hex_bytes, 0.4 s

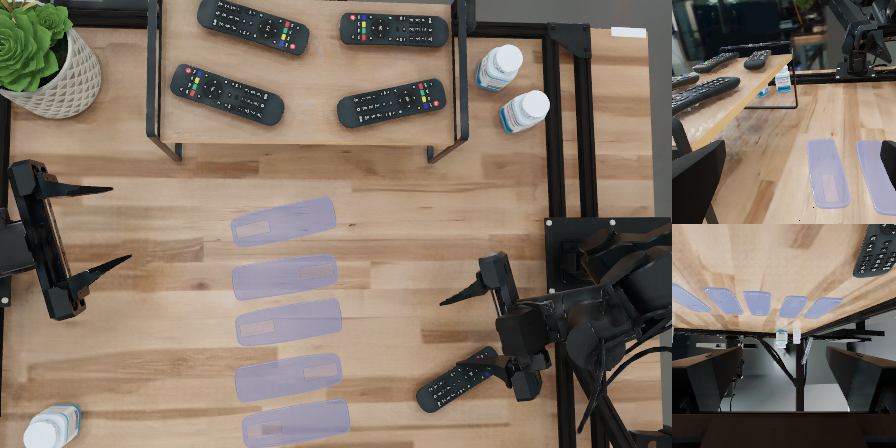R 229 730 -90, -82 54 -21, 26 1 -97, 80. L -213 674 50, 96 9 27, 26 12 -96, 80. Camera 851, 9 99 8, 100 -9 0

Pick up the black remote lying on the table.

B0AB21878623C9D638000800800800800800800000
